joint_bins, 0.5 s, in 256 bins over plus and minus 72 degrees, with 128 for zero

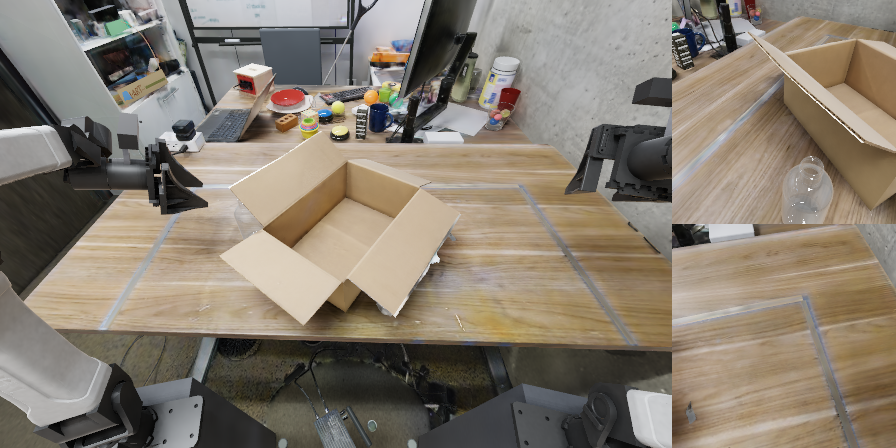R joints -1 72 72 -42 -1 0, 329 -422 225, 72 -15 -68, -21 -98 -2, 74. L joints 7 101 79 -45 67 64, 397 335 164, 43 -82 -36, -88 -47 3, 74. Camera -45 25 542, 68 2 -73, 2 -100 -1

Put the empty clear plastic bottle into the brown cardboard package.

128 128 128 128 128 128 255 120 145 138 112 142 152 255
